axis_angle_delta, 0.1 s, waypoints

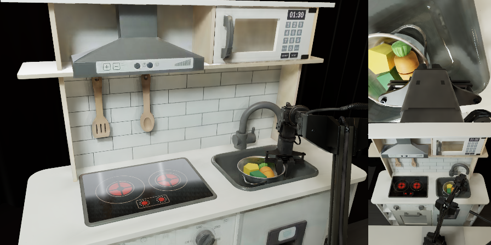R 320 -194 51, -4 1 -100, -49 -87 1, 7. Camera -192 341 462, 83 -40 -37, -43 -90 2

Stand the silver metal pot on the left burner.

position: 0.5 0.4 8.2; rotation: -0.12 -0.30 0.95 0.8; gripper: 0.0
